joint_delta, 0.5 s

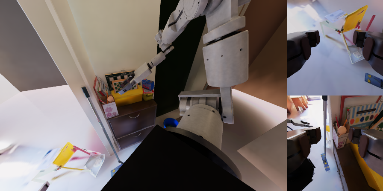R joints 63 91 45 92 -106 -82 70, 547 -347 334, 55 57 -61, 72 -70 -1, 87. L joints -80 -89 106 -99 19 44 -27, 667 430 -233, 74 0 -67, 2 -100 2, 102. Torso joints 217. Base. Head -50 36. Camera 33 -46 670, 54 -61 -58, -75 -66 -1

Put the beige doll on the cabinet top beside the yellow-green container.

R518465611539535677571499 B500500500
